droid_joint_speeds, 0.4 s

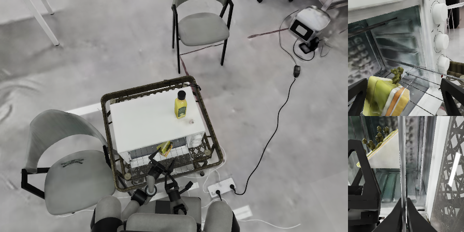R joints 40 40 -43 -112 89 -26 -35, 254 15 119, 92 40 2, 1 2 -100, 5. L joints 42 32 -21 -125 -20 -18 0, 342 22 194, 88 -48 0, -47 -85 -25, 89. Camera 61 -28 1296, 41 2 -91, 7 -100 0

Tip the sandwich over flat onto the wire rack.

[0.00, 0.00, 0.00, 0.00, 0.00, 0.00, 0.00, 1.00, 0.05, 0.03, -0.02, -0.05, -0.04, 0.01, 0.03, 0.00]
